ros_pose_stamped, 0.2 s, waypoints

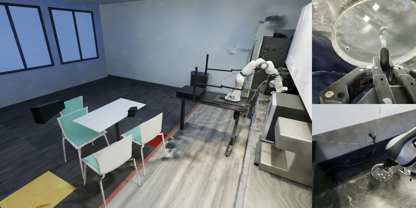R 611 211 90, 42 31 -85, -59 81 1, 14. Camera 162 -2722 1048, -46 78 -41, 86 51 0
pose: {position: {x: 0.6107, y: 0.2105, z: 0.0899}, orientation: {x: -0.298, y: 0.916, z: 0.086, w: 0.255}}
gripper: {position: 0.0139}

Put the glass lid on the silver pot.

pose: {position: {x: 0.6128, y: 0.2087, z: 0.1164}, orientation: {x: -0.281, y: 0.921, z: 0.082, w: 0.256}}
gripper: {position: 0.0002}
